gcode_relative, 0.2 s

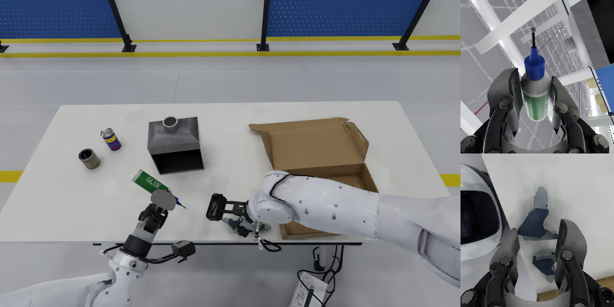R 415 16 32, 7 35 -93, 97 -23 -1, 46. L 423 200 211, 92 -36 15, 32 48 -81, 34. Camera 145 25 774, 58 2 -81, 1 -100 -2

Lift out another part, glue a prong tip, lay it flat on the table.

T1 G91 G1 X-0.9 Y1.7 Z-6.0 A-0.4 B0.0 C0.6 S1.6
T2 G91 G1 X-0.1 Y0.3 Z0.1 A0.0 B0.0 C0.0 S0.0
